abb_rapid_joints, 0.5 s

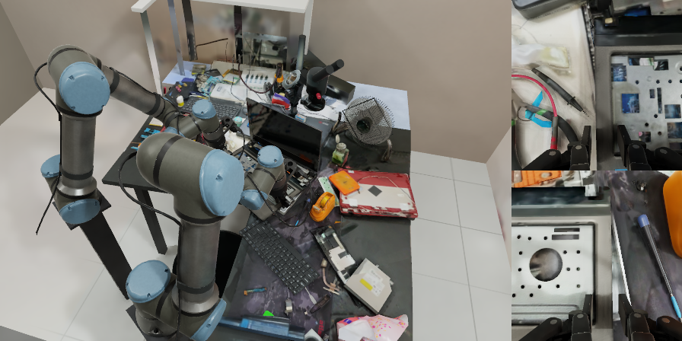R joints -70 -106 -125 -25 86 18, 547 -247 40, 26 0 -96, 2 -100 0, 30. L joints -98 -111 -119 -26 93 -9, 542 79 36, 26 0 -97, 1 -100 1, 32. Camera -89 -786 1112, 46 50 -73, 73 -68 0
T_ROB_R: MoveAbsJ [-70.3,-106.5,-125.0,-25.1,86.1,17.9], vmax, fine, tool0;
T_ROB_R: g_MoveTo 30.4;
T_ROB_L: MoveAbsJ [-98.1,-111.0,-119.1,-26.3,92.5,-8.8], vmax, fine, tool0;
T_ROB_L: g_MoveTo 31.5;

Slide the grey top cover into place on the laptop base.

T_ROB_R: MoveAbsJ [-70.3,-106.5,-125.0,-25.0,86.1,17.9], vmax, fine, tool0;
T_ROB_R: g_MoveTo 30.1;
T_ROB_L: MoveAbsJ [-98.1,-110.8,-118.9,-26.8,92.5,-8.8], vmax, fine, tool0;
T_ROB_L: g_MoveTo 31.3;
